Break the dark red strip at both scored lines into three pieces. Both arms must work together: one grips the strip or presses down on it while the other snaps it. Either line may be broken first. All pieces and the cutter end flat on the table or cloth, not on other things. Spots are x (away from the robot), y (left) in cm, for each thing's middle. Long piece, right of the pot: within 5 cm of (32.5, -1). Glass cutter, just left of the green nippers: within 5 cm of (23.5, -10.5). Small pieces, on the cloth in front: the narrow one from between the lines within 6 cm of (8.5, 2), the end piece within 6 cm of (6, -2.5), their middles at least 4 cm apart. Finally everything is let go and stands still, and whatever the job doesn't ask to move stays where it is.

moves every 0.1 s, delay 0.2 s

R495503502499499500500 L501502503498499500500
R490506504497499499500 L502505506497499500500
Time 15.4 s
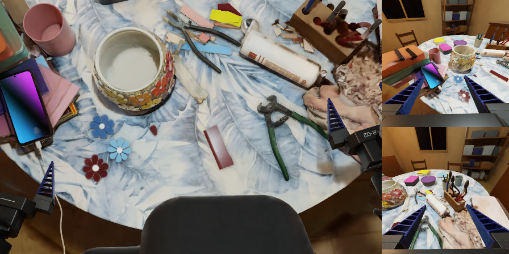C581 R578724306472527592596498529104e610677181 L421728274524530592597501474104e405662158

R480511508494497498494 L505508511494498500495
R471513512493496498494 L506513514491496501495
R478509509496497499500 L506507511494497500500
R477509508496496499494 L506509512493497500495
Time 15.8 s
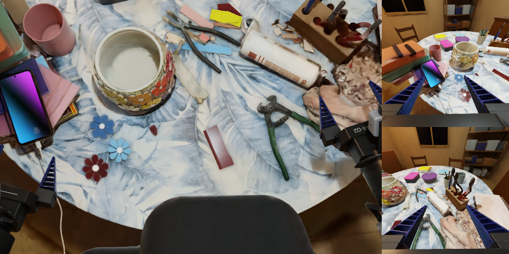C581 R572729308471535589595498532099e611680185 L422732278520539590598500479100e404665160

R473515509492496498494 L505516515490496501495
R469514511492495497500 L507514517491497500500
R468513511493495498493 L506516516490496500494
R467515510492495498493 L505519516489495501494
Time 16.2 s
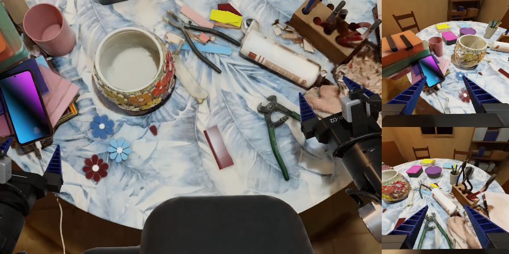C581 R562734312468544584593498537093e613686195 L423737283515550586599498484095e400673165

R471514509492496498500 L506516516491496500500
R471514508492496498494 L507515516490497500495
R469515508491495498494 L507516515488496501495
R473513507493495498500 L508511514491496501500
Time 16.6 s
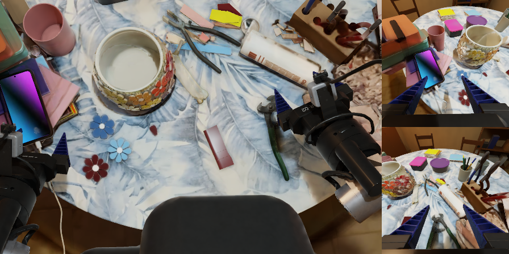C581 R550740315465555576590498543084e612692209 L424746288509563577600497492088e396683176

R473512507493495498494 L510509512491496501494
R470516506490495498494 L512509511488495501495
R475511506493496498500 L512505510491497500500
R475511505493496497493 L513501507491496500494
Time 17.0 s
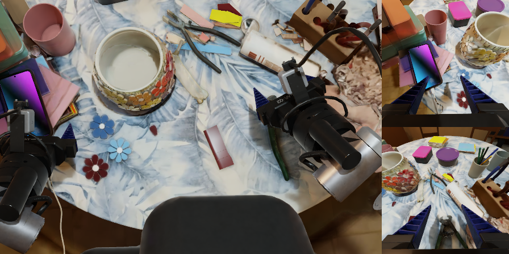C581 R538746317462565566587501549076e608697223 L427751293502576566600497500081e394692191

R470515504490495497494 L514502502487494501494
R475509505493496498500 L514498504491497501500
R477510504492496497494 L516499498491498499495
R471514503489495497494 L520501491488497498495
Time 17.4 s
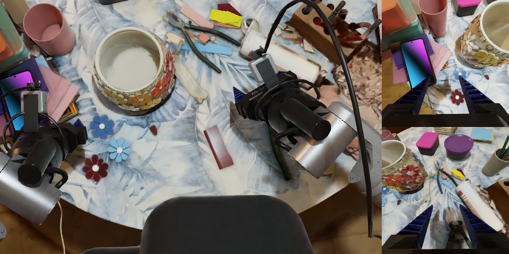C581 R528751319461573557584503554070e601701237 L432751295498584554600498506075e395699207

R478507504494496498500 L515499496493499499500
R480507502493496498493 L518501491494502497494
R474512501490495497493 L525506481490503494495e498496513
R479506503494496498500 L519504488493503495500e494492512
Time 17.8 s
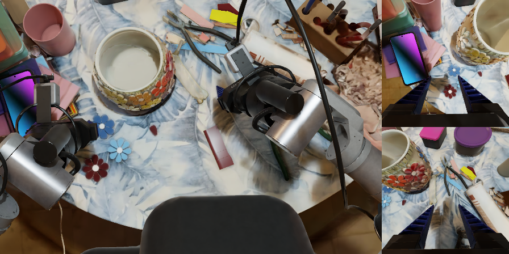C581 R519755319462581544581506558061e593702247 L438752291500590543600496508069e397702217

R483510503495497498500 L516505488495504495494
R481514502494498498500 L522507483495505492494
R478513502494498498500 L522507482495506492500
R484513503496498499495 L517505486495504493500e495495498
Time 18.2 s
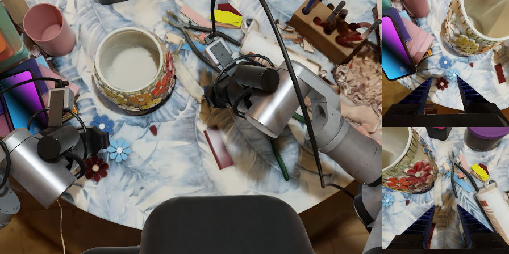C581 R509759320462586535579509561057e584702255 L448754285512593534599486503061e396701219

R487512503498499500495 L513504490496503495500e494494501
R490512502 L509504492497503497500
R491509502 L508502493498502497500
R493507501499499499500 L506502494499502497500
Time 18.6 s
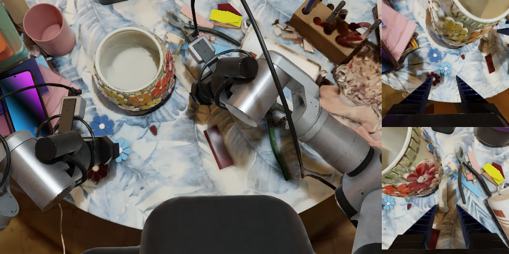C581 R504764321463587532578511562053e578702259 L454755281521594528598478499061e396700217

R495505501 L505502495
R496504501 L503501497499501499495
R496505500 L503501497498501499495
R495505501 L504501497
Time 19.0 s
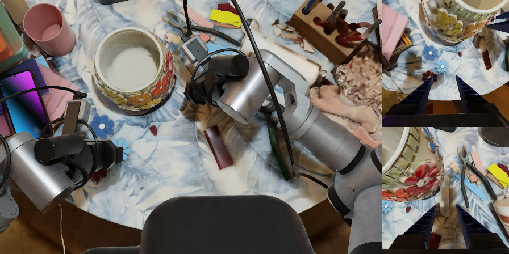C581 R502766321463588531577511562053e575703259 L456756279524593526597475497059e396700217

R496504501 L504501498499501499500
R496504501 L504501497
R497503500 L503500498500501498500
R498502500 L502500499
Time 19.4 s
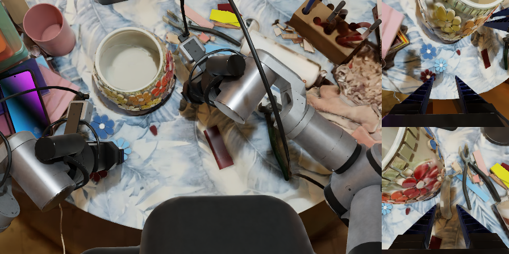C581 R500767322463588531577511562053e573703260 L457756278526593524597474496057e396700217

hold
hold
hold
R498503500
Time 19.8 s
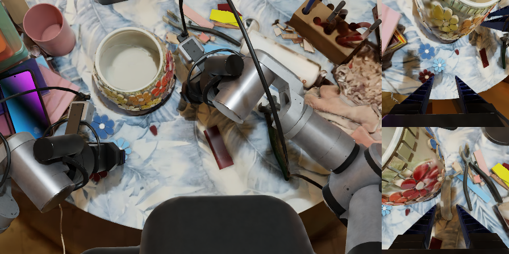C581 R500768322463588531577511562053e573703260 L458756278527593525596473496057e396700216

R498506500
R497511500
R497514500
R499514499
R501513499
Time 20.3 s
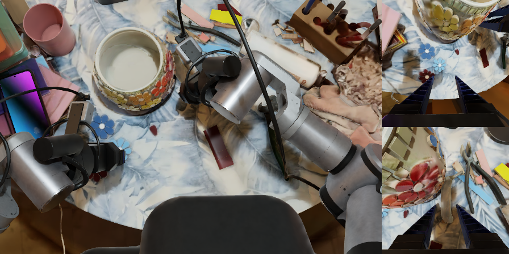C581 R499771322463588531577511563053e572704259 L458756278527593525596473496057e396700216

R501511499
R500508499
R500504499500500500460
R500502499500500500460
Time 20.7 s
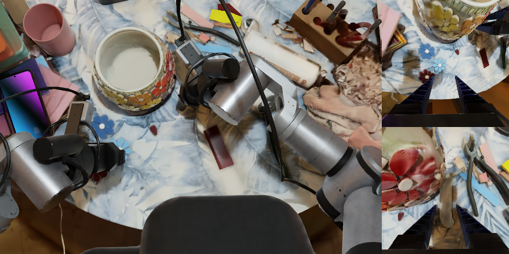C581 R499775322463588531577511563053e570705259 L458756278527593525596473496057e396700216

R500501499500500500462
R500501499500500500470
R500501499500500500470
R500501499500500500470
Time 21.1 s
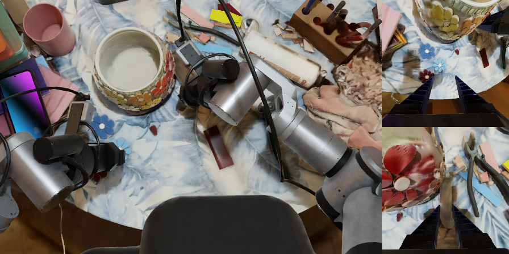C581 R499776322463588531577511563031e570705258 L458756278527593525596473496057e396700216

R501499498
R501496496
R503492495
R505489494
R508486492
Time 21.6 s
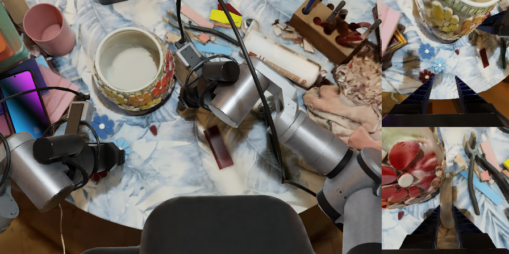C581 R499775320463588530577511563031e572705258 L458756278527593525596473496057e396700216

R512484490
R510487492
R508490494
R504494497
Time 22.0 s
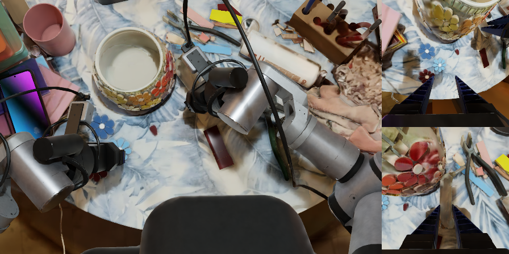C581 R504770317463588531577510563031e576705256 L458756278527593525596473496057e396700216

R502498500
hold
hold
R500498502
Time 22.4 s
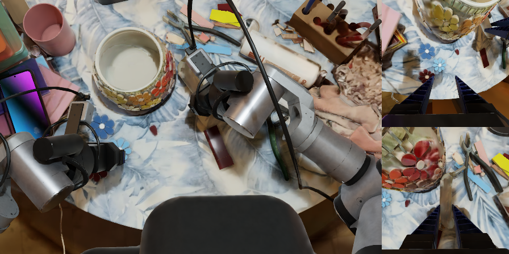C581 R504768316463588531577511563031e579705254 L458756278527593525596473496057e396700216

R500498502
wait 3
R504500497
R508500493
R518501484
R524501478
R527502475
R526500475
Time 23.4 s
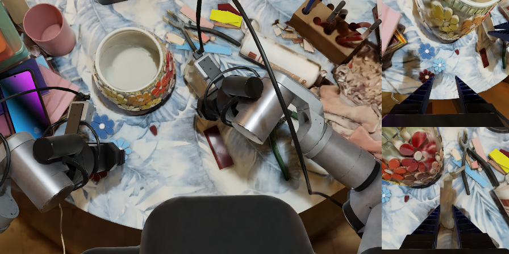C581 R512769311463588531577510562031e585705250 L458756278527593525596473496057e396700216

R524500478
R520503482
R516506485
R513506487
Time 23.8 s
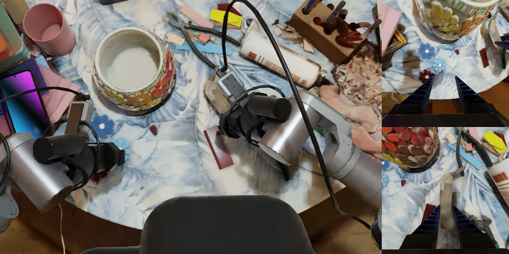C581 R522769303463588531577510562031e595704242 L458756278527593525596473496057e396700216

R510504490
R507506494
R504507496
R504507496
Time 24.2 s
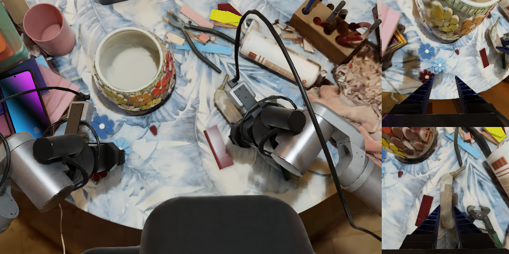C581 R526771299463587531577511563031e599703237 L458756278527593525596473496057e396700216

R504507496
R504507497
R502507498
R502508499
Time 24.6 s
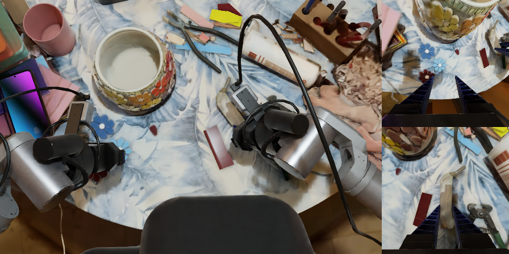C581 R527773298463587531577511562031e599703235 L458756278527593525596473496057e396700216

R501507498
R499504498500500500515
R499501499500500500515
R499501499500500500513
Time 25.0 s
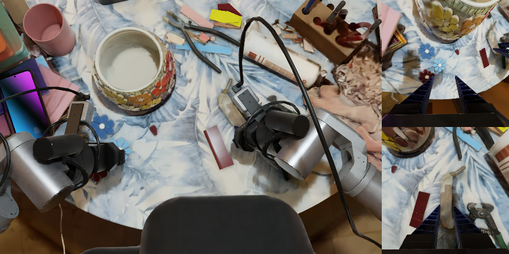C581 R528775298463588531577510562032e599703234 L458756278527593525596473496057e396700216

hold
hold
hold
hold
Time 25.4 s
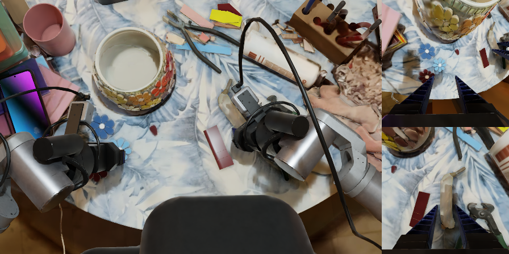C581 R528776298463588531577510562045e599703235 L458756278527593525596473496057e396700216

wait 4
R500496500
R500492500
R499485500498500499500
R499481501497501498500
R494483502495503496500
R491488499491504494500
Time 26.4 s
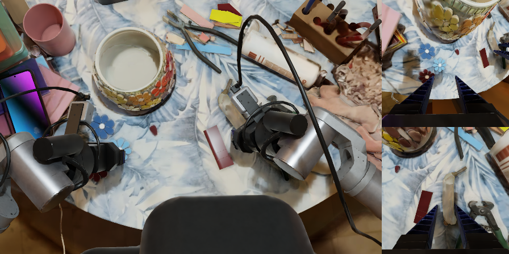C581 R527771297465589529578511561045e598703238 L458756278527593525596473496057e396700216

R486493498488504492500
R488499498486506490500
R486500497486506490505
R487501497485506489505
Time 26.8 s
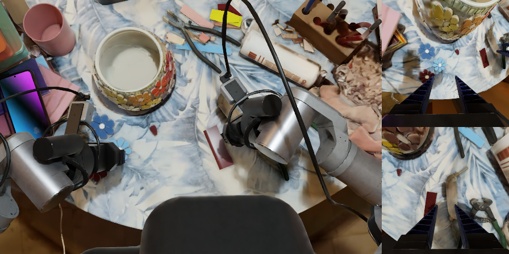C581 R523769295478596516584511553045e588703249 L458756278527593525596473496057e396700216

R487501497485506489500
R488501497485507490500e466482536
R493500498491504494500e486482526
R497500502494503494500
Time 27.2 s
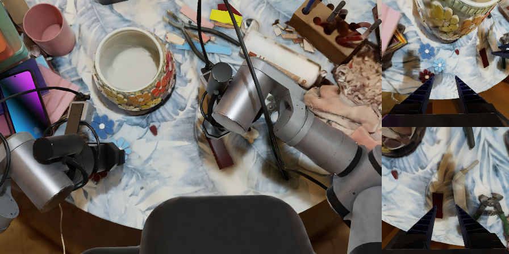C581 R517769292493600495590508542049e572702261 L458756278527593525596473496057e396700216

R494501497491504493500
R492500497491504494500
R497500499495503496500e490484515
R498501500496502497500e493482515
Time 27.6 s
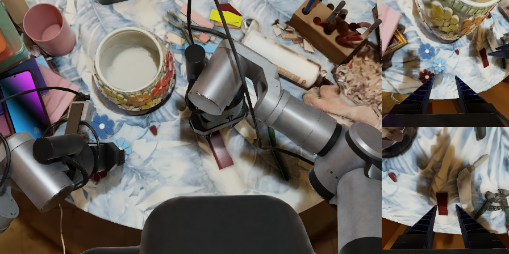C581 R515770292502599485593504538049e564696269 L458756278527593525596473496057e396700216

R500502502495502495500
R496502499494503495500
R497501499495502497500
R499501500497501498505e492486509
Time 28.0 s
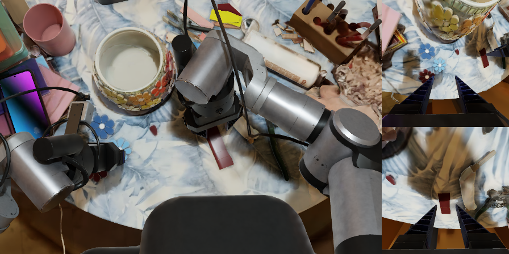C581 R513770291507597478594501534049e558691273 L458756278527593525596473496057e396700216

R499502500497501498505e493485510
R502501503
hold
hold
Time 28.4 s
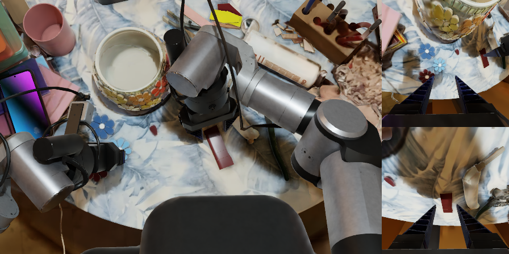C581 R513771291509596474594500533054e554688275 L458756278527593525596473496057e396700216

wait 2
R500502500
R500505500
R500506499
R501507499
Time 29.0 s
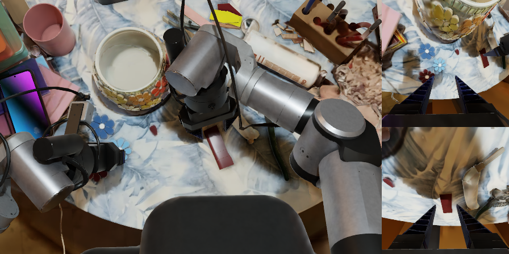C581 R512772291509596474594500533054e553688275 L458756278527593525596473496057e396700216

R501507500e500494504
R500506500500501500500e500493504
R504505503
R503506501
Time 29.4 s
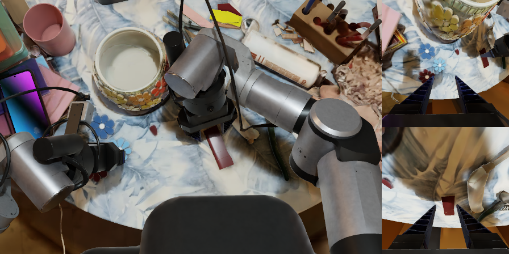C581 R512774290508596474594501533054e552688275 L458756278527593525596473496057e396700216

R501506500
R500505500
R501505500
R501505500
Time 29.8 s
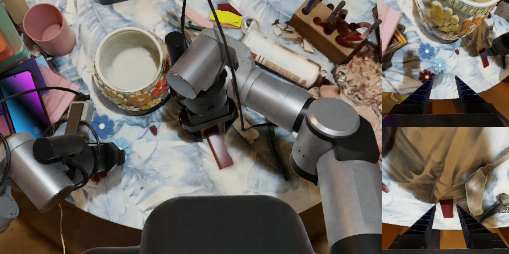C581 R512776291508596474595501532054e552687276 L458756278527593525596473496057e396700216

R501505499e499496502
R501504500e499495503
R500500500
hold
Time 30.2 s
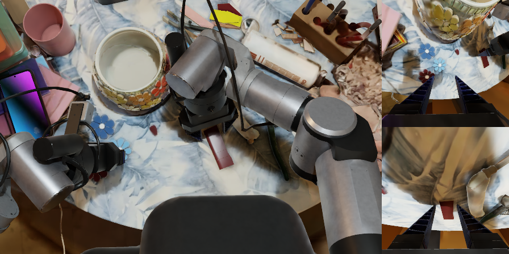C581 R512777291508596473595501532055e551687276 L458756278527593525596473496057e396700216

hold
hold
R501500500500500500460
R501500500500500500460
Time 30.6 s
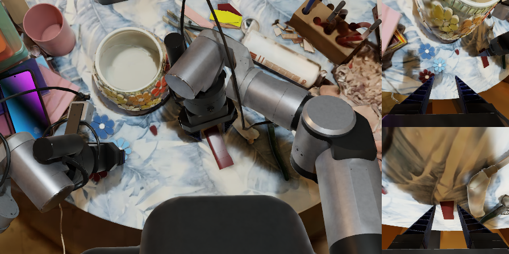C581 R512777291508596474595501532055e551686276 L458756278527593525596473496057e396700216

R501500500500500500460
R500500500500500500468
R500495500500500500468
R500490500500500500468
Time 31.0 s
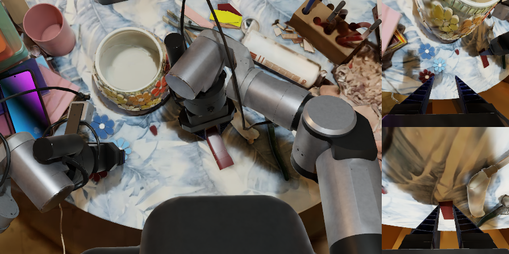C581 R512777291508596474595501532033e552686276 L458756278527593525596473496057e396700216

R500482501
R499477501
R498485502
R498494501
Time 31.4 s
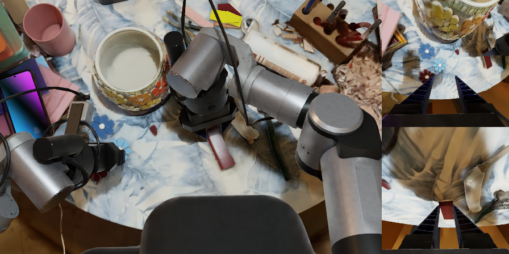C581 R513771290509596473595500532033e553684277 L458756278527593525596473496057e396700216

hold
hold
hold
hold
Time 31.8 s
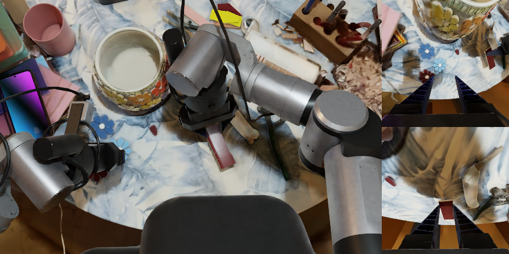C581 R512770291509596474595500532033e555683278 L458756278527593525596473496057e396700216

R500499499500502500490 L501500499
R501499497500504500490 L502501499
R502500494500509500490 L506501497499500500500
R502501491500513500490 L508501496498500499500
R503501488499516501490 L511501496499500498494
R503501487499518501490 L512502495498500498494
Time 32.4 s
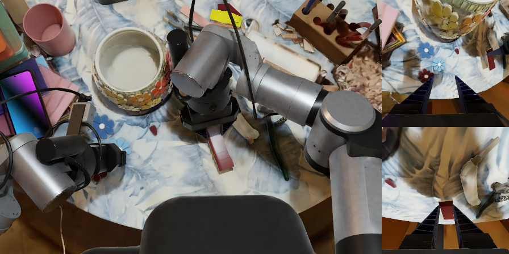C581 R513770289506596473598500520033e559684277 L459757277528593523596472496057e397701217

R504501487500519500490 L515503493498501497493
R503500486500518501490e527502493 L517503494498500497495
R504501486500518501490e527502492 L520504492497500497492
R505501486500518500490 L521504491497501497495
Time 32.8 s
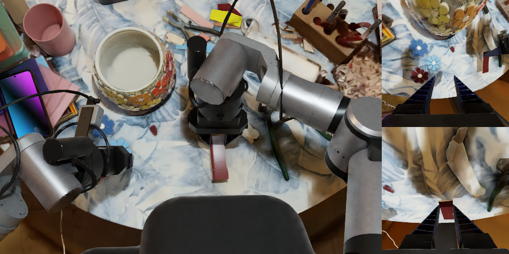C581 R515770284497596472600501492033e569686275 L465758275531593521595469497048e399703217

R504501486500518500490 L522504491497501497492
R504500487500518500490 L523504490497501496494
R504501486500518500490 L523504490497501496491e508506503
R503501487500518501490 L522505491497500496494
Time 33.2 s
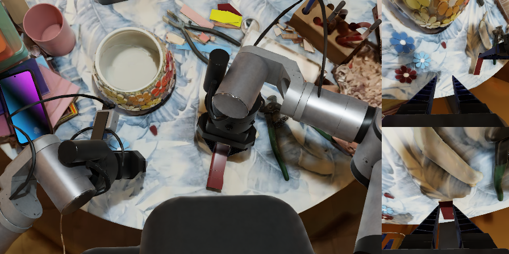C581 R517770278490596474594500465033e580687271 L474759271536592517593464497038e403707218

R504500487500519501490 L523504491497500496492
R504500487500519500490 L523504491497500496494
R504500486500518500490 L523504491497501496491
R504500486501518501490 L523504491497501497494
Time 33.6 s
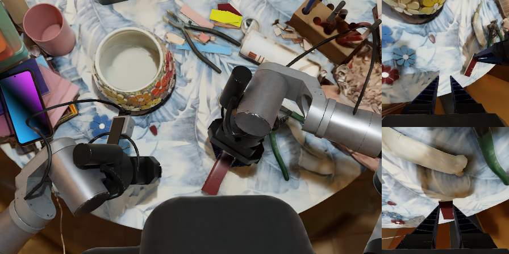C581 R519770274483596478580500440033e589688265 L483761268541590513591459499028e407710219

R504501487501518501490 L523504491497501497492
R503500486500518500490e517507477 L523504490497501496494
R503500486499519500490e515507476 L523504490497500496491
R503500486499519501490 L523504490497500496494
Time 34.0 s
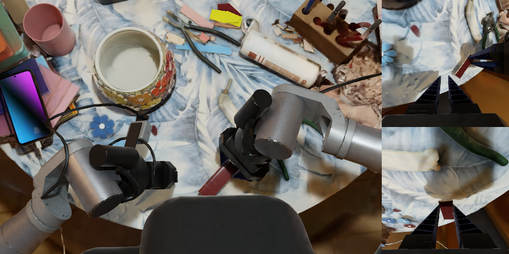C581 R521771269478596484561501421033e598689257 L492763264546588509589454499018e412713219

R504500487500518501490 L522506490497501496494
R504500486500518500490 L520507490497500497500
R504500486500518500490 L517508490497500498500
R504500486500518501490 L516508490497501497500
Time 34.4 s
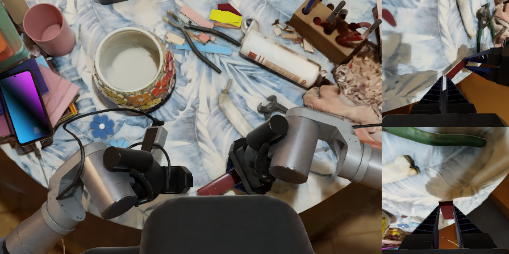C581 R523771264474596490537500407033e604691248 L501765261551586505586449501008e417715219

R504500486500518501490 L513509491498501498500
R503500486500518500490 L512509491498500498500
R502503488500515500490 L509508492499500498492
R502507490500511501490 L506507494499500499492
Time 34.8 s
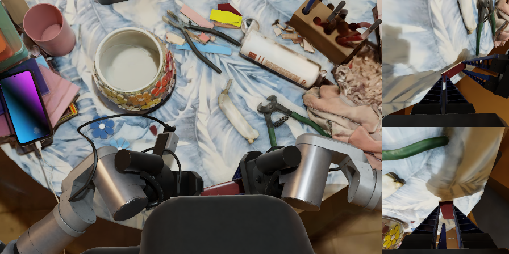C581 R525771259473596498510501401033e609691239 L507768258554584503584446502008e420717217

R501505494500507501490e501506484 L504504496
R501505496500503500490e499506490 L503503498
R499505499 L502503498
R499506499500501500490 L501503498
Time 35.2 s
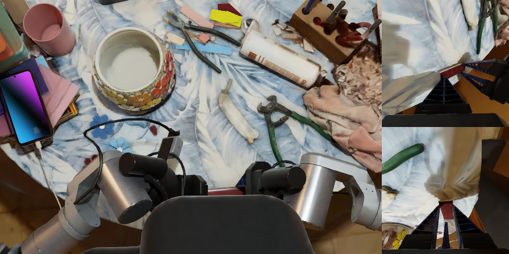C581 R526774256472596501500501400033e610693232 L508771256554584502584446503000e421717216

R499506499 L501502498
R499506499499502500490 L501502498
R499506499 L501502498
R499506499 L501502499
